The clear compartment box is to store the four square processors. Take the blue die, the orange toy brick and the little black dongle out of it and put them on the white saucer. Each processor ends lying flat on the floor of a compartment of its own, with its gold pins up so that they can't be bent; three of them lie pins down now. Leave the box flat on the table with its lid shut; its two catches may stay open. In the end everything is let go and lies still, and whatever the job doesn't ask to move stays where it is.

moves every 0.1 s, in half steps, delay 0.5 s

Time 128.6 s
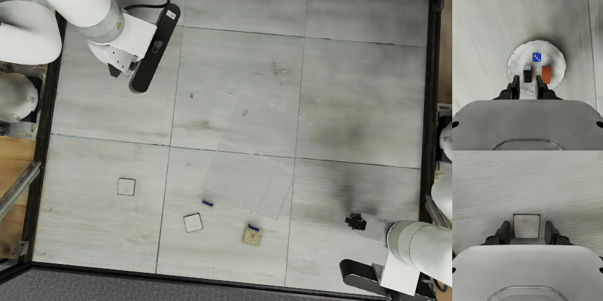C586 R585673220500600500596500473051e633528260 L449664314501600500537500593023e374528294

hold
hold
hold
hold
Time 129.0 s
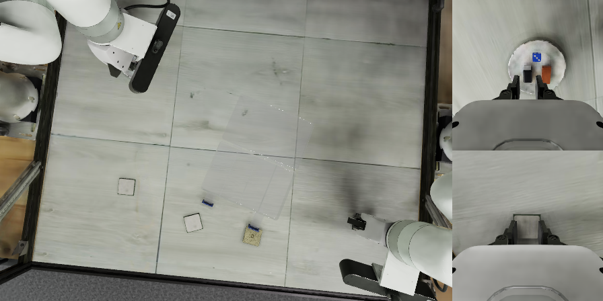C586 R585674220500600499596500473031e632528260 L449664314501600500537500593023e374528294

hold
hold
R500500500500500500521
R500500500500500500521
R500500500500500500515
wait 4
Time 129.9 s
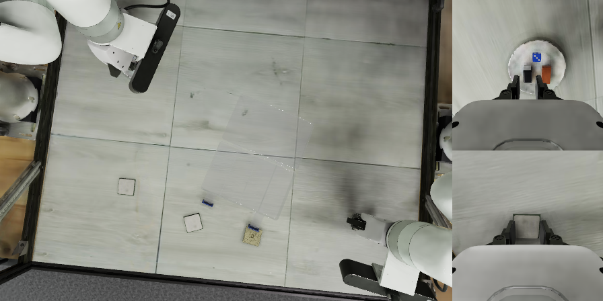C586 R585674220500600500596500473042e632528260 L449664314501600500537500593023e374528294

R500496500
R500492500
R500478500500506502500
R500466500500510502500
R498462502500532502500
R496466504500554502500
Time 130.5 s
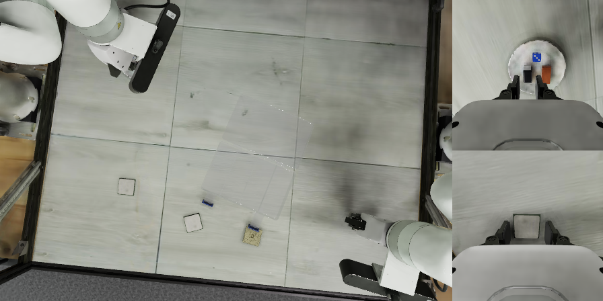C586 R585674220500600500596500473051e633528260 L449664314501600500537500593023e374528294

R496476506500572502500
R499486508500588502500
R501490510502592500500
R501492510502592500500
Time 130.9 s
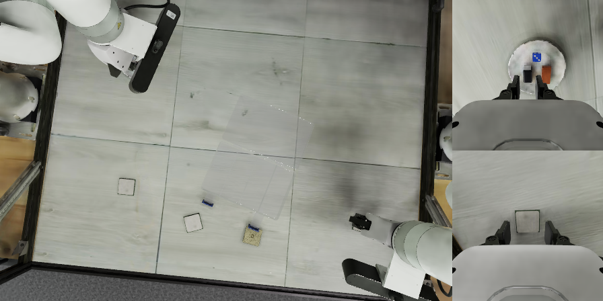C586 R585669220501600500593499464051e640528260 L449664314501600500537500593023e374528294

R499494510500588500500
R501496512500586500500
R501504510502570500500
R501510508502550500500
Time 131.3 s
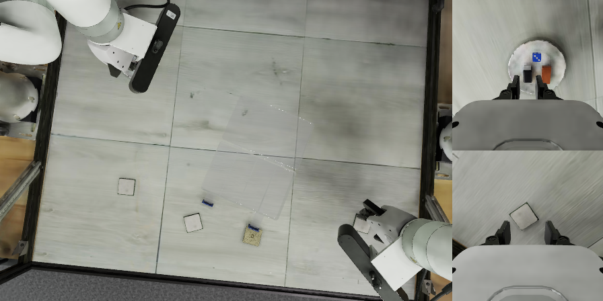C586 R585664222500600500555500417051e649528261 L449664314501600500537500593023e374528294

R502512506500528500500
R502510506500510500500
R502506504
R502504502
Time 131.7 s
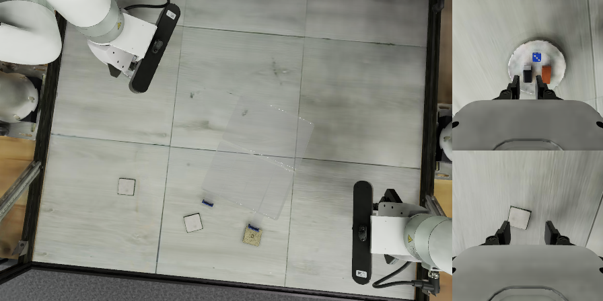C586 R584663224500600500491500400051e653528259 L449664314501600500537500593023e374528294

hold
hold
hold
hold
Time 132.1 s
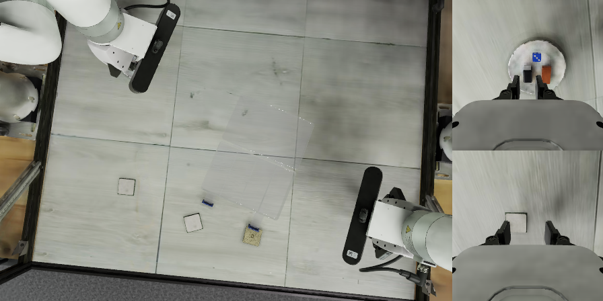C586 R584665225500600500473500404051e652528258 L449664314501600500537500593023e374528294

R499504492
R499508484
R498522476
R498532472
R505534482
R505530492
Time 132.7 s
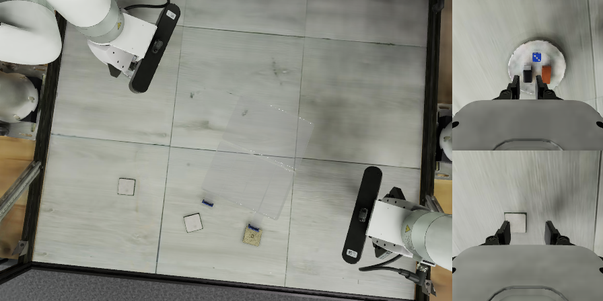C586 R585666225500600500472500404051e650528258 L449664314501600500537500593023e374528294

R506520500
R504510500
R500504500500500500479
R500500500500500500479
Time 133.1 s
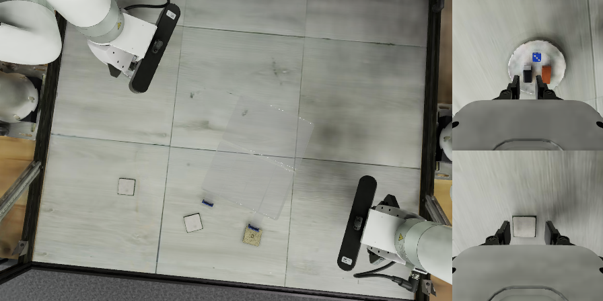C586 R583670221499600501472501404051e641528258 L449664314501600500537500593023e374528294

R500500500500500500485
hold
hold
hold
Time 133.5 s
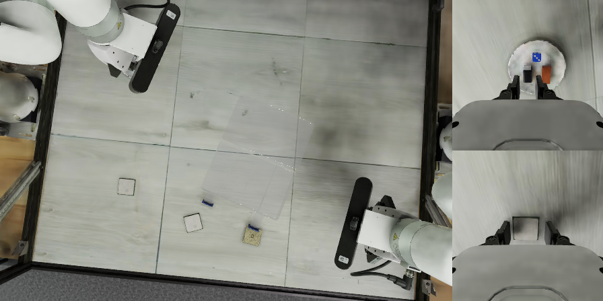C586 R584674220500600501473500404048e633528260 L449664314501600500537500593023e374528294

hold
hold
hold
hold
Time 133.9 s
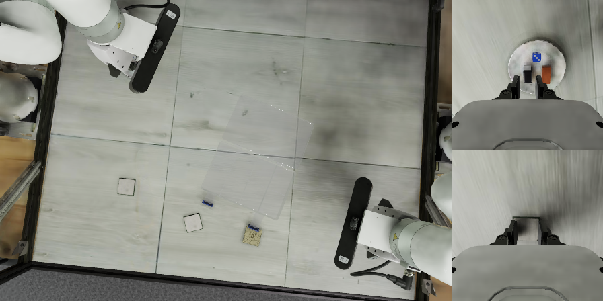C586 R584674220500600501473500404031e633528260 L449664314501600500537500593023e374528294

hold
R500500500500500500521
R500500500500500500521
R500500500500500500515
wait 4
R500496500
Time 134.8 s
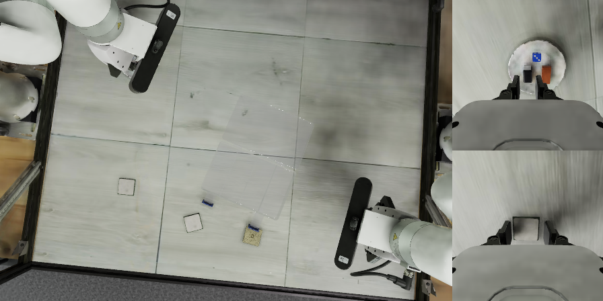C586 R584674220500600501473500404049e633528260 L449664314501600500537500593023e374528294

R500492500
R504480500
R508468499
R528458496
R546454495
R554462496
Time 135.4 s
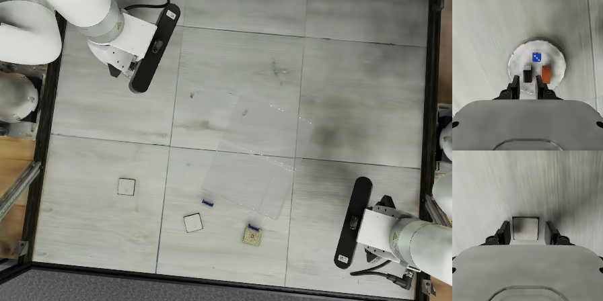C586 R584673220500600500472500404051e635528260 L449664314501600500537500593023e374528294

R554470496
R538484497
R516490499
R506496500
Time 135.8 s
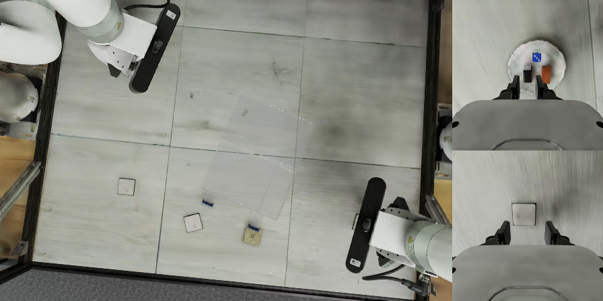C586 R590667220502600500472501404051e651528258 L449664314501600500537500593023e374528294

R500498500
hold
hold
R490504501
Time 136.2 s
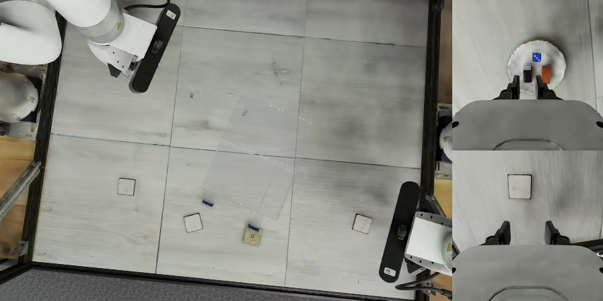C586 R599662219500600500473501404051e669532262 L449664314501600500537500593023e374528294

R480508501
R454526501500502498500
R430538501
R446546502500506496500
R464548499498504496500
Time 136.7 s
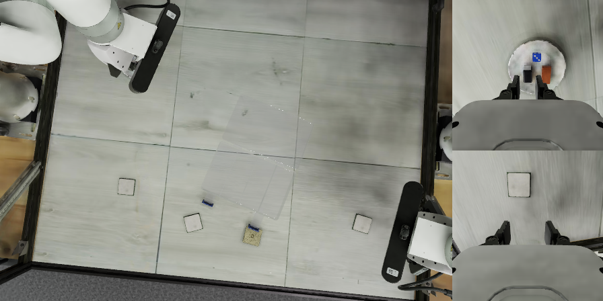C586 R599662219500600500473500404051e668532262 L449664314501600500537500593023e374528294

R488540499
R504530498
R506516498
R502508500
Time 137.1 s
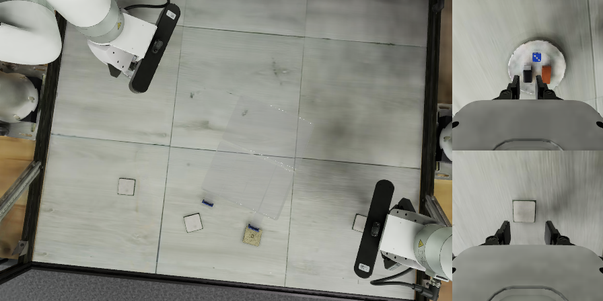C586 R587667220498600501472501404051e651529258 L449664314501600500537500593023e374528294

R500502498500500500479
R500502500500502500479
R500500500500500500485
R500500500500500500491
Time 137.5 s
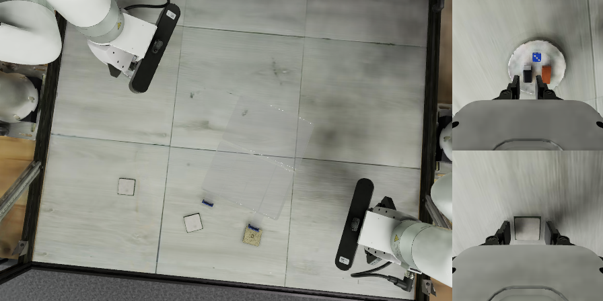C586 R584674220499600501471500404051e633528260 L449664314501600500537500593023e374528294

R500500500500500500491
R500500500500500500491
hold
hold
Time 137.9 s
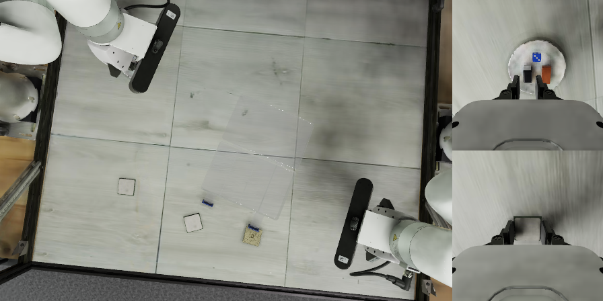C586 R584675220500600500471500404040e630529261 L449664314501600500537500593023e374528294

hold
hold
R500496500 L508496499502502498500
R500490500 L516494499502502494500
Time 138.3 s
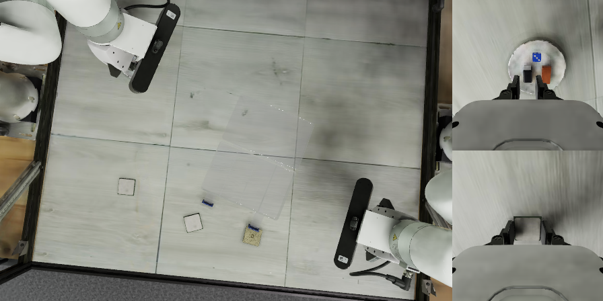C586 R584675220500600500471500404040e630529261 L449664314501600500537500593023e374528294

R494472500498502502490 L544480495506510477531
R486458503498502506490 L568466491511518463531
R453440511491510521490 L587448482515524453522
R425428521484520531490 L601436477516526445507
R403424541483528541490 L598422469516528443500
R389424552481530547490 L588416466516526445500
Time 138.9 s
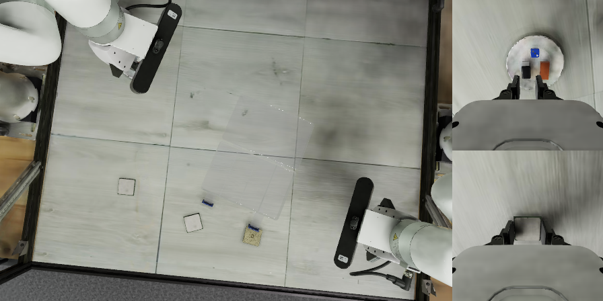C586 R585673220501600499470500405040e635528260 L452663314506600501539497592027e374528294

R394426564487528547490 L582406462514522447500
R399426567491526547490 L571404459514522449500
R403422571495522546490 L565394451514522449500
R411424577497520544490 L555394450515520451500
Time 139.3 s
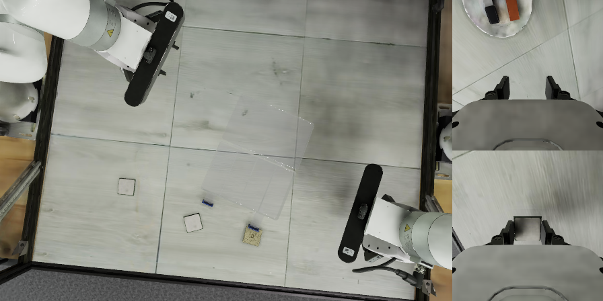C586 R573660223484598492462486409040e653529257 L473650310544589508548469582053e371528293

R415418578501516544490 L546386445515520451500
R420420582503516542490 L538386443513518453500
R422412584505514544490 L528382442511516451500
R428412585509512541490 L520384442509516451500
